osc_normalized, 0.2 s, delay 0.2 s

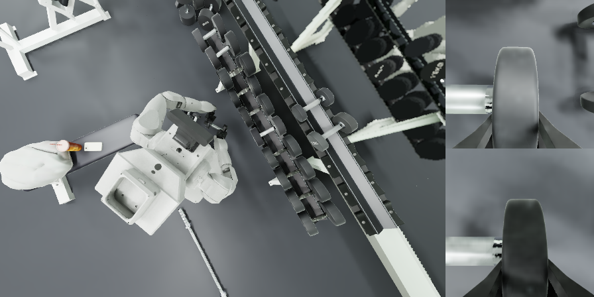R 402 4 191, 53 8 -85, 17 -99 1, 34. L 394 190 193, -34 -6 -94, -17 99 0, 34. Base. Camera 98 -154 1708, 10 4 -99, 62 -78 4

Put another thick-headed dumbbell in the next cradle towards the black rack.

[-0.038, -0.011, -0.010, -0.012, 0.027, 0.005, 1.00, 0.025, 0.025, 0.031, 0.023, -0.023, 0.007, 1.00, 0.000, 0.000, 0.000]
